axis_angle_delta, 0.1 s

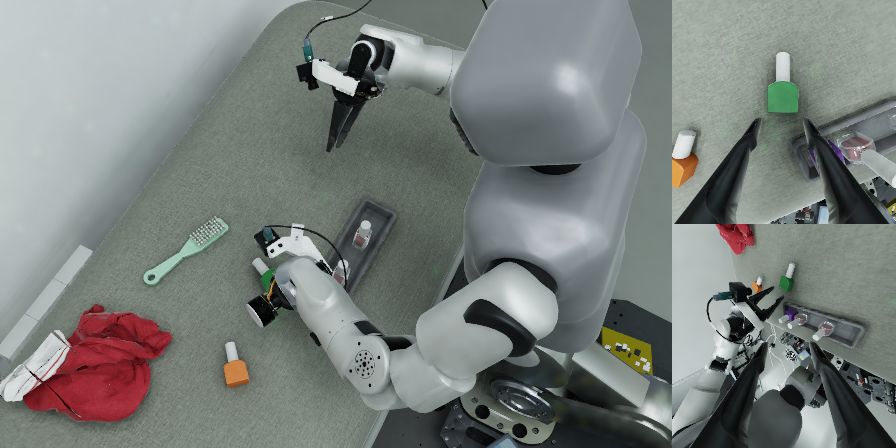R 318 -82 202, 5 67 -74, -1 -74 -68, 41. L 327 102 51, 45 -23 -86, -45 -89 0, 41. Camera 31 538 1131, 21 -46 -86, -91 -42 0

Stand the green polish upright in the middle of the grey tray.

right rotation: -0.67 -0.63 -0.40 0.1; gripper: 4.1
left position: 0.3 -0.1 0.0; rotation: -0.19 0.85 0.49 0.4; gripper: 4.1
